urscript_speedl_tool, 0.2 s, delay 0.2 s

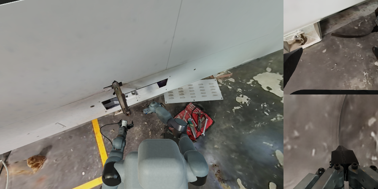R 52 1539 575, -16 95 27, -37 -31 87, 1. L -155 1337 402, 11 59 80, 99 -1 -13, 101. Camera 1563, -1 89 45, 100 1 0

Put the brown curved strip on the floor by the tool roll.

speedl(in_tool([-0.002, 0.022, -0.087, 0.14, -0.01, 0.02]), a=5) # right
rq_move(255) # right
speedl(in_tool([0.000, 0.000, 0.000, 0.00, 0.00, 0.00]), a=5) # left
rq_move(0) # left
